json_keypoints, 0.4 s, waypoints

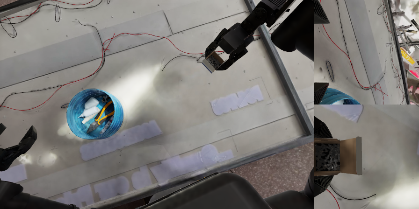R 386 -299 130, -10 30 -95, 92 40 3, 57. L 371 442 156, 74 -30 -60, -37 -93 1, 103. Camera 206 -7 755, 14 -5 -99, -30 -95 0
{"right": {"points": [398.2, -335.1, 243.9, 350.5, -314.5, 129.1, 421.0, -283.5, 131.2]}, "left": {"points": [281.3, 478.1, 227.1, 347.6, 384.6, 156.1, 393.4, 498.8, 155.1]}}

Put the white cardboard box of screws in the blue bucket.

{"right": {"points": [383.2, -192.5, 267.0, 345.2, -159.5, 153.6, 403.2, -136.0, 158.4]}}
